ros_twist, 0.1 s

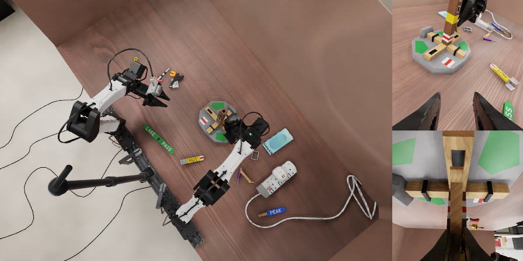R 418 -34 106, -8 64 -76, -99 -11 1, 9. L 254 198 154, 48 -80 -36, -77 -58 25, 33. Camera 181 -132 1406, 8 12 -99, 81 -58 0

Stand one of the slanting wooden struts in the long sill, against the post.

right_twist: {linear: {x: 0.015, y: -0.012, z: -0.017}, angular: {x: 0.06, y: -0.05, z: -0.06}}
right_gripper: {position: 0.000}
left_twist: {linear: {x: 0.000, y: 0.000, z: 0.000}, angular: {x: 0.00, y: 0.00, z: 0.00}}
left_gripper: {position: 0.033}
